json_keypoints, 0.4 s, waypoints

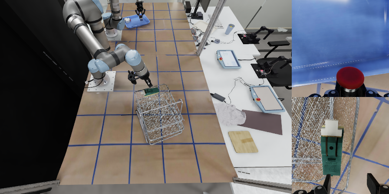R 456 -575 252, 31 13 -94, -37 93 0, 60. L 370 587 98, 6 -34 -94, 98 19 0, 29. Camera 431 -1117 1005, 0 49 -87, 100 -1 -1
{"right": {"points": [418.6, -590.0, 364.9, 470.7, -611.6, 251.8, 441.3, -537.7, 252.1]}, "left": {"points": [362.3, 627.4, 210.2, 394.1, 591.6, 97.5, 345.6, 582.0, 97.7]}}

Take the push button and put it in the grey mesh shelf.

{"right": {"points": [476.7, -453.7, 468.8, 533.1, -456.5, 355.7, 480.9, -396.5, 356.1]}, "left": {"points": [442.0, 492.1, 313.8, 457.5, 452.2, 201.2, 437.7, 449.6, 201.2]}}
